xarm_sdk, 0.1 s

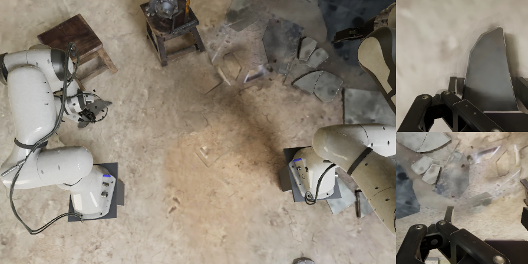R 348 -524 649, 48 1 -88, 0 100 1, 88. L 414 649 7, -18 11 -98, 51 86 0, 79. Camera -174 28 1324, 32 -2 -95, -8 -100 -1
right.set_servo_cartesian([347.6, -523.7, 649.3, 179.1, 28.5, 179.6])
right.set_gripper_position(844)
left.set_servo_cartesian([413.8, 649.3, 7.0, 179.9, -12.5, 149.1])
left.set_gripper_position(753)

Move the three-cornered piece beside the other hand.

right.set_gripper_position(850)
left.set_servo_cartesian([415.1, 649.3, 10.1, 179.8, -12.1, 149.1])
left.set_gripper_position(363)
